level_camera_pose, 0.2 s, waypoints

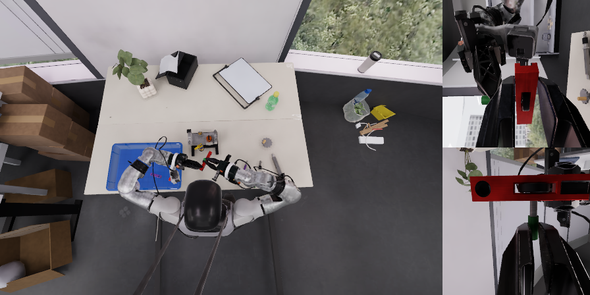R -47 739 178, -86 29 43, -45 0 -89, 8. L -74 774 162, 98 -1 -20, 1 100 0, 18. Camera 1053, 1 95 30, 100 -1 0
R488685294414529543455500411008 L481693291598499480501600500018

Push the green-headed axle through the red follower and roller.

R488686294414530542456500410000 L481693290598499479501600500003
